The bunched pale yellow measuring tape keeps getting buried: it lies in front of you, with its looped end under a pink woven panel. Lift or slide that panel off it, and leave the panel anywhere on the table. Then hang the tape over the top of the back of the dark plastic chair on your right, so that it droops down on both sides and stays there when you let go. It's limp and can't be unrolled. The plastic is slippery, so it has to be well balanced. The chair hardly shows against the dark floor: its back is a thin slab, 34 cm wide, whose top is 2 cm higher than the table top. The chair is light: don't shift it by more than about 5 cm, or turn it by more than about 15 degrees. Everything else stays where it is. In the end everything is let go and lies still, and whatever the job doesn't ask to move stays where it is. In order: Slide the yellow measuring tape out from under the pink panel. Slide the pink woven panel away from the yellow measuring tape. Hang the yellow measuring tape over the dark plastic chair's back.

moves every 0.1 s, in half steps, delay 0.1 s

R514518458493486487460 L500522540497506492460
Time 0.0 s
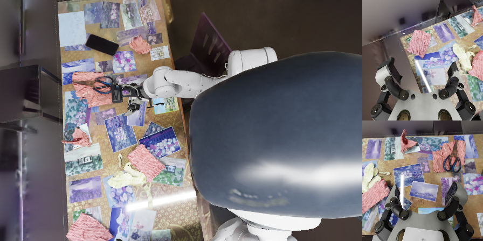C578 R432706311421560487485501599121e554699324 L433699162420557518522500598121e549695180

R529536416485472473460 L500544578494512485460
R532538402483468470460 L501554604494518483460
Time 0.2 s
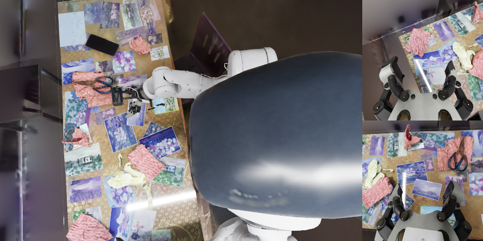C578 R434709306427565479478506597100e553699324 L433702167422560519524501597099e549695181

R532538402483468472460 L501554602492518483460e503500506
R530538402481466472460e461498514 L501556600492516483460e498500502
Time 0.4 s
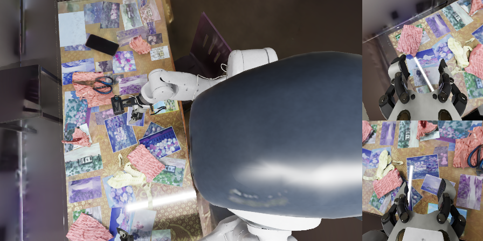C578 R438713295438571467468515593072e550699323 L433707177427565522530502595070e548695183

R532542402481466470460e454494525 L503558600492518483460
R527544419502468484460 L503556600492518483460
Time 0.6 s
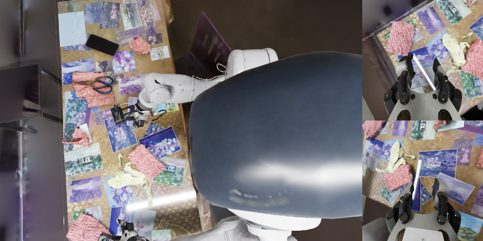C578 R442717284451574454459527587043e546699324 L434713187433570523535503594040e548695183

R526542425520470498465 L501554602492516483468
R527542419523468504480 L501552602494516483484
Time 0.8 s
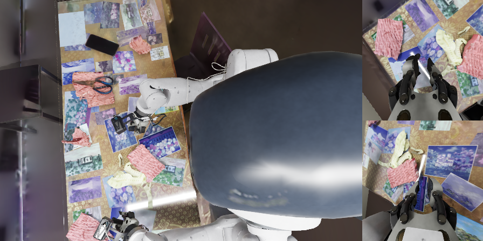C578 R444722277459577452451526583013e543699325 L434719196439575525541503591009e546695185

R527542419523466504500e464492522 L501554602494518483500e467498514
R528542421525466503500e456490521 L500558593492516483500e465496510
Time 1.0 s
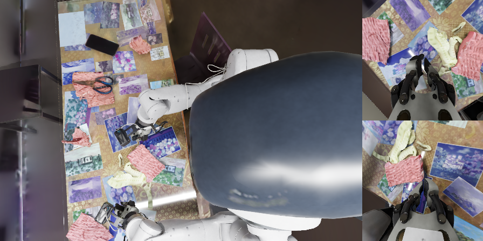C578 R447726268463580453441519579000e541699326 L434724206445579526546502589000e543695187

R527544429527466505500 L501562586492516483500
R526542423525466505500 L500564576494516485500
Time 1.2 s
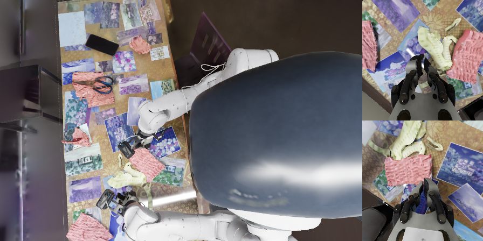C578 R450731261467584457432511573000e537698327 L434730215452583527551502586000e540695189

R527542419525466505500 L501564568494514485500
R517524450514480502500e469494489 L500538536495508490500
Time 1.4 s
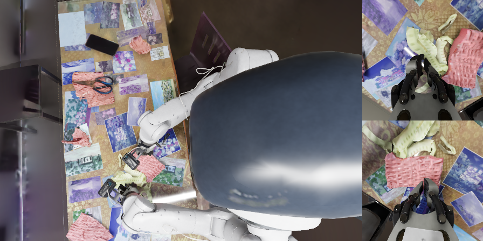C578 R453735253470587461424503565000e533697325 L434737222458587527555501583000e537694191

R506506481502494500500e484496504 L498510514
R496498502 L496498500
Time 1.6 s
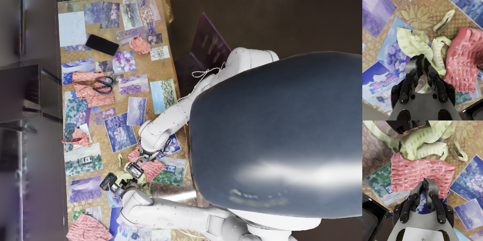C578 R455737249472588463420500560000e531697323 L435740226461588527557500582000e535694192

hold
hold
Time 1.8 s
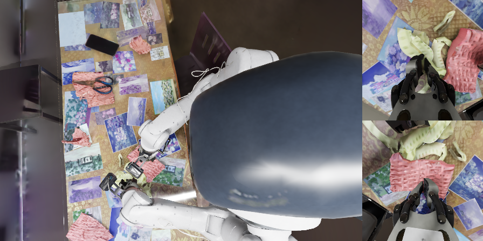C578 R454737249472588463420500560000e530697324 L434740225461588527557500582000e534694192

R500506500 L500504504
R500510500 L503508508
R502514500 L503510510
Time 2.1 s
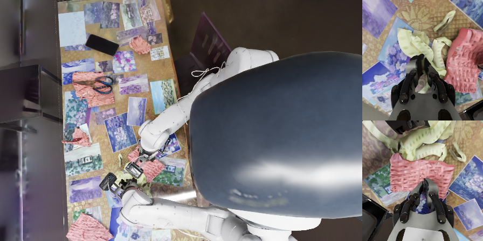C578 R454738249472588462420500560000e530697324 L434740226461588527557500582000e534694192

R502514500 L503512510
R502514498e490494515 L503512508
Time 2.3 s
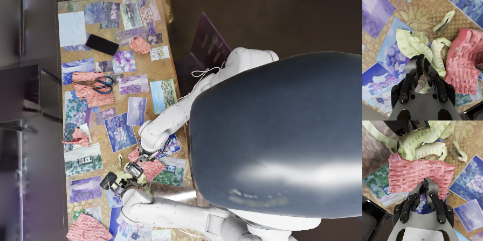C578 R454739249472588462420500560000e530697324 L434741227461588527557501582000e535694192

R502512500e486494518 L503512508
R500512502 L503514506
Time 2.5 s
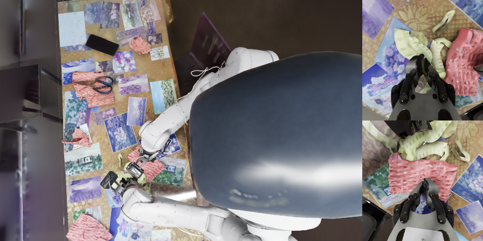C578 R454740248472588462420501560000e530697325 L434742227461588527557501582000e535694192

R500514502 L502514504
R502516502 L504514502
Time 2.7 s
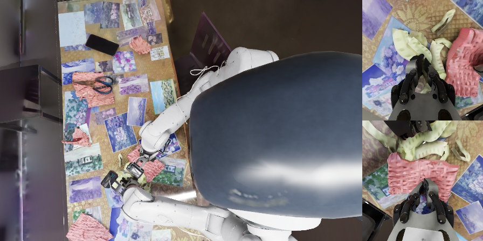C578 R454741248472588462420500560000e529696326 L434743228461588527557500582000e535694193

R500500500 L500500500
R500500500 L500500500
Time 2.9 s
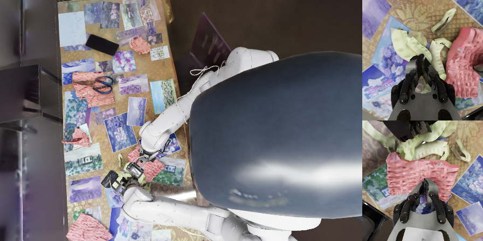C578 R454741248472588462420500560000e529696326 L434744228461588527557500582000e535694193

hold
hold
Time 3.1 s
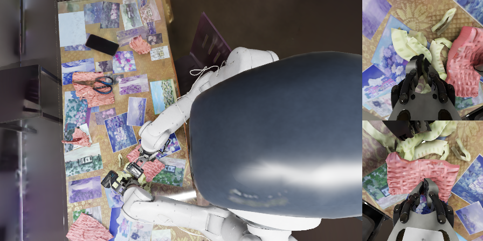C578 R454741249472588463420500560000e529696326 L434744228461588527557501582000e535694193

hold
hold
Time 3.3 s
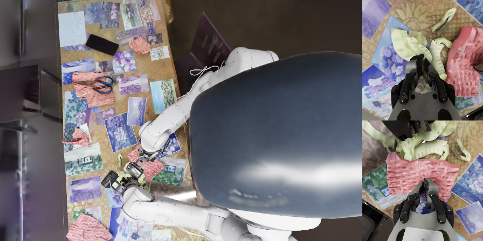C578 R454741249472588463420500560000e529696326 L434744228461588527557500582000e535694193

hold
R503502514498502502500
R507504529 L500504500
R509510543
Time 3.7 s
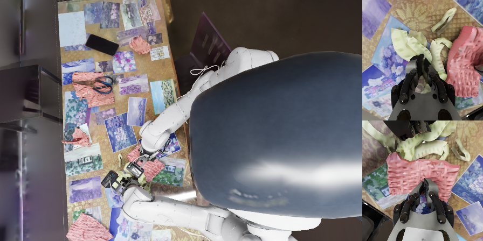C578 R454741250471588462420500560000e530696327 L434744228461588527557500582000e535694193

R509510543502504498500
R511510549502506498500
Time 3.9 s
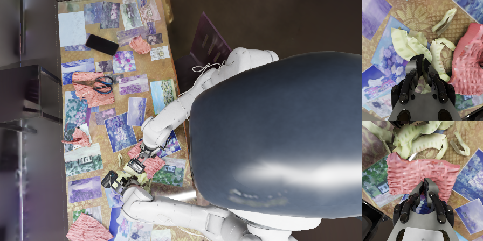C578 R455742253471588462421500561000e532696330 L434744228461588527557500582000e534694193

R512510557e519488550
R513510565502506500500e520484558
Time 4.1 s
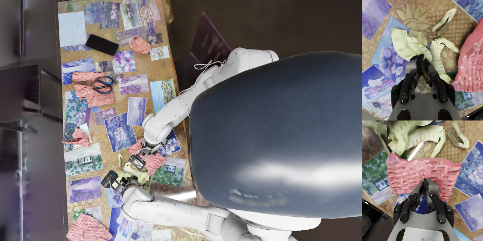C578 R456742257471588462422501562000e534695334 L434744228461588527557500582000e534694193

R512508571504506500500
R515508569502506500500
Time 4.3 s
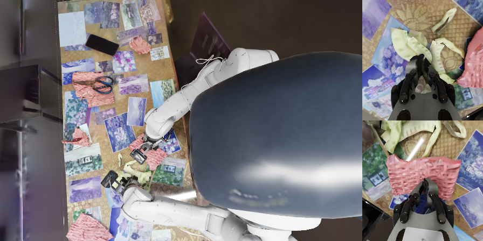C578 R457743263470588463423500563000e536694339 L434744228461588527557500582000e534694193

R513508569502506500500
R518508574502506500500 L518500514500508500500
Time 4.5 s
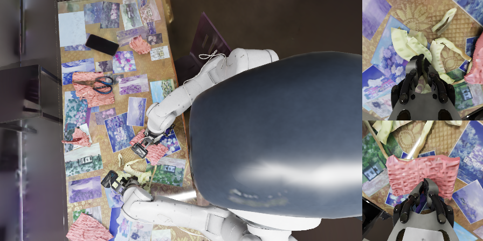C578 R458743269469587463424500565000e539692344 L434744228461588527557500582000e535694193

R516506579502506500500 L535500528500516500500
R519506582504506498500 L542500534500520500500
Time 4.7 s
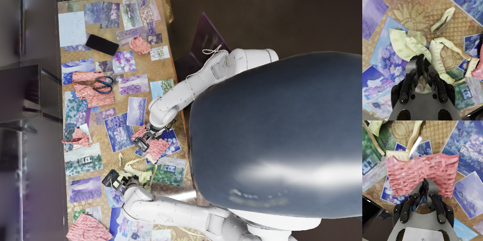C578 R459743276468587463425500566000e542690348 L436744229462588529560500580000e536694192

R519506582504506498500 L540500532500518500500
R512504553 L524498520500510500500
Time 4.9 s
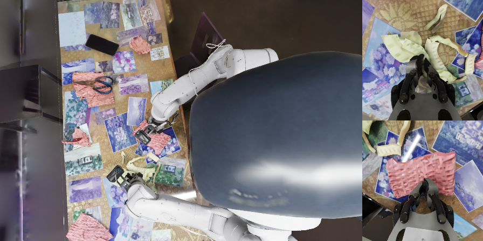C578 R461743284468588464426501568000e545688353 L440745233464588531566500575000e538694192

R512508553502504500500 L526498521500512500500
R515506565502506500500 L533498527500516502500e512502485
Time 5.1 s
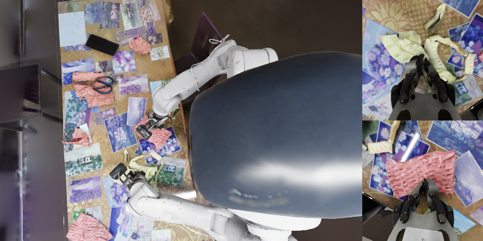C578 R462744288467588465427500569000e548685357 L443745235465588533569500573000e539695192

R514506555504504498500 L524500522500512502500e508502485
R513506549504504498500 L520500518500510500500
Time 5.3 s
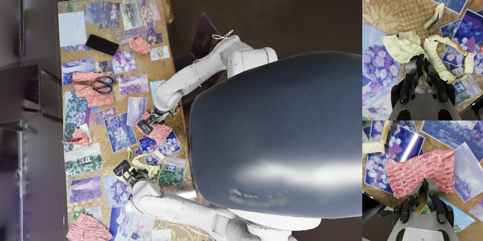C578 R463744294466588465429500570000e550683360 L446745237467588534572500569000e540695191

R514504551 L524498522500512500500
R514504553502504500500 L526498521500512500500
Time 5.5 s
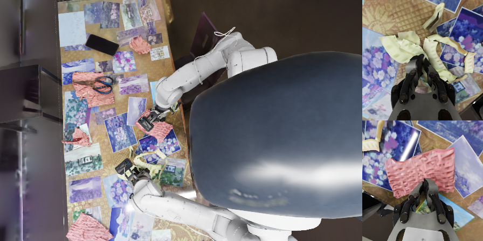C578 R464744298466588466429500571000e552680362 L448745239468588536575500567000e541695190

R510502533 L515498512500508500500
R509502527 L511498509500506502500
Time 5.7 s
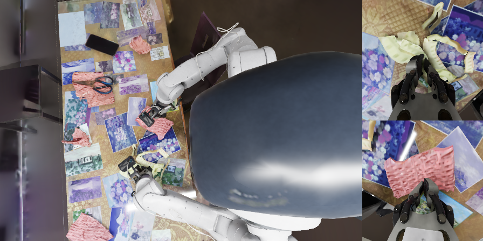C578 R465744302465588466430500572000e554678364 L450745241470588537577500564000e542695190

R509502527 L511498511500506502500
R507502529502502500500 L513498511500506500500
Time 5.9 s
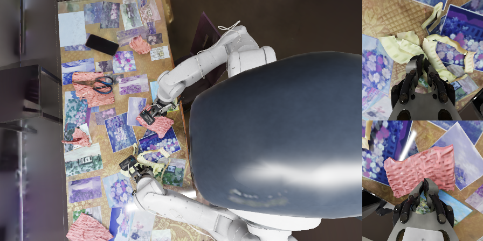C578 R465744304466588466430500572000e555676366 L452745242470588538578500562000e542695190

R507504523 L511498509500506500500
R506504519 L509498507
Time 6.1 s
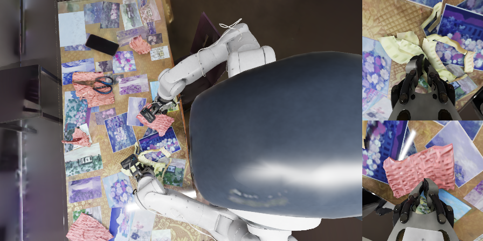C578 R466744307465588467431500572000e556675367 L453745243471588538580500561000e543695190

R506504517502502498500 L507498507500504502500e497500486
R506504517 L507498507e496498484
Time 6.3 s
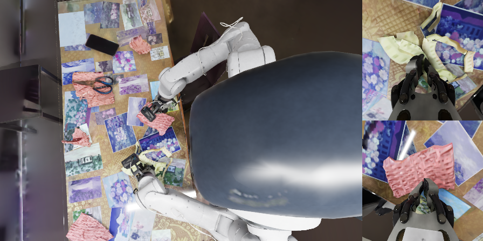C578 R466744308465588467431500572000e556674367 L454745244471588539580500560000e543695189

R504504520 L507496505498504500500
R504504518 L505496506
